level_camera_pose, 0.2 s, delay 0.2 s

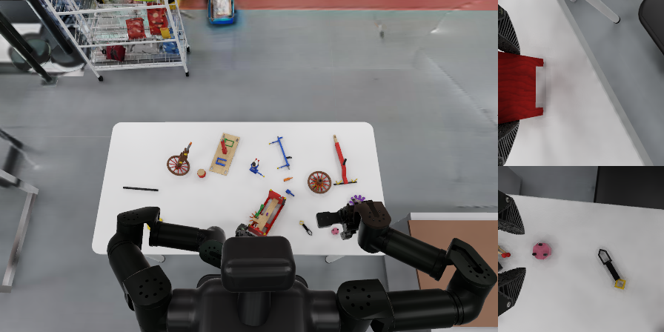R 336 1260 253, 0 100 -1, -13 1 99, 41. L 20 1309 245, 25 86 43, -86 0 51, 74. Camera 1346, -1 93 37, 100 1 0
R584815313500600499487501599041 L505827311525586543414500551074

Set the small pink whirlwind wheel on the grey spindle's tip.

R583817313500600500496500600041 L505827311526586543414500551033
